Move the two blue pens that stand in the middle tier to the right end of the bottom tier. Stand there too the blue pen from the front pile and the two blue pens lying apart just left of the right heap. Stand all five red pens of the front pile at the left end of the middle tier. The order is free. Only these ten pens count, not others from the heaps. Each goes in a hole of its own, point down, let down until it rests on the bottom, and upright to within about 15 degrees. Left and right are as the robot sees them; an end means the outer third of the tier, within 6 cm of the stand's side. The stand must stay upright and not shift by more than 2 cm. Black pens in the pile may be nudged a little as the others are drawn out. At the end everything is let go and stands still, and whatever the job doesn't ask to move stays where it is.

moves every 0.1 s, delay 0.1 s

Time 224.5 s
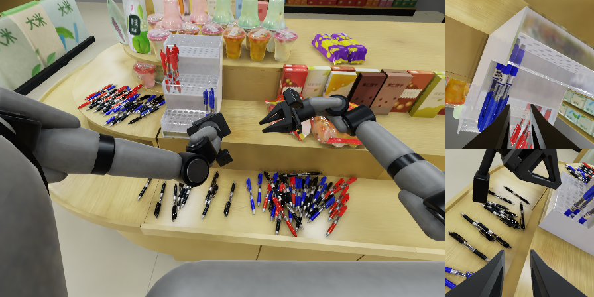C546 R529606369412546489469463588024e593575288 L488605379488542590414540469033e435541290

R496517484508487488500e502484508 L484499493491499483540
R500514487509487488500 L484497496491500483538
R502514490510488488500 L484498497491500483526
R499517487509487488500 L484497497492499483510
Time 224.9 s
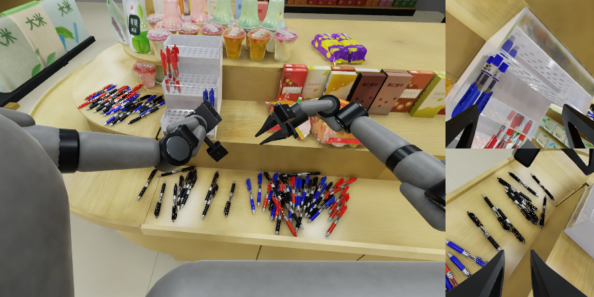C546 R528612363424562480448460575024e592571290 L482604378499556583426556462089e427538283

R497519485508486488500e498486508 L485498497491499482500
R497519486508486488500e497483510 L486497497491500482500
R500515492509487488500 L486496499492500483500
R501515494509487489500 L486497499492499483500
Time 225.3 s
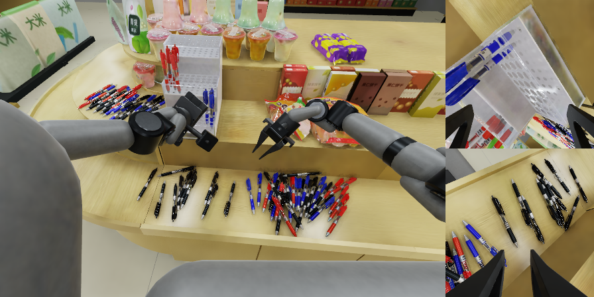C546 R527620357442577474427464558024e591567293 L476602378514564575442567453090e421535277

R497518491508486489500 L486497500491499483500
R495521490508486488500e492492508 L483498501491499483500
R497522491508486488500e492490508 L483496502492499483500
R498517497509487489500 L485497501492499483500
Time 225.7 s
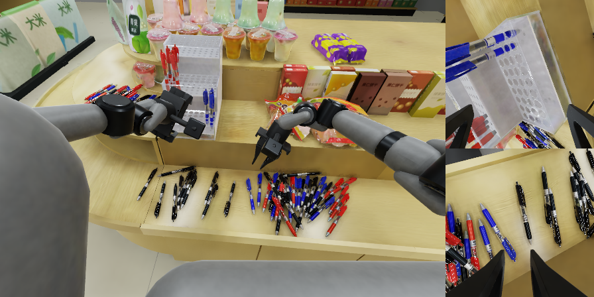C546 R527629352462588473411473538024e588565295 L471601379530568566461573444090e418534274

R498517499509487490500 L485497501492499483500
R496520496509486490500 L485496502492499483500
R496522496508486489500 L485496502492499483500
R497523497508486489500e486499507 L486497502491499483500
